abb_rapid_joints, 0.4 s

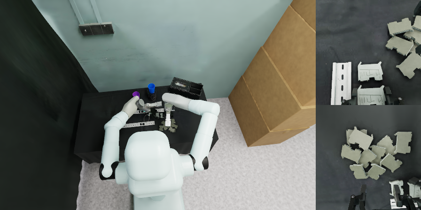R joints 106 27 -127 -83 1 -30 58, 448 -140 98, 0 0 -100, 17 99 0, 46. L joints -75 3 107 -34 -49 8 -52, 519 -57 22, -1 -57 -82, -100 2 -1, 47. Camera -177 -25 1336, 52 -3 -85, -10 -100 -2
T_ROB_R: MoveAbsJ [105.6,26.6,-127.5,-82.7,1.2,-29.9,57.9], vmax, fine, tool0;
T_ROB_R: g_MoveTo 46.5;
T_ROB_L: MoveAbsJ [-74.8,3.2,107.2,-34.4,-49.3,7.5,-51.7], vmax, fine, tool0;
T_ROB_L: g_MoveTo 46.8;

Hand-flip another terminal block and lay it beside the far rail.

T_ROB_R: g_MoveTo 46.7;
T_ROB_L: MoveAbsJ [-74.1,2.5,107.4,-33.0,-49.2,6.7,-51.9], vmax, fine, tool0;
T_ROB_L: g_MoveTo 58.8;
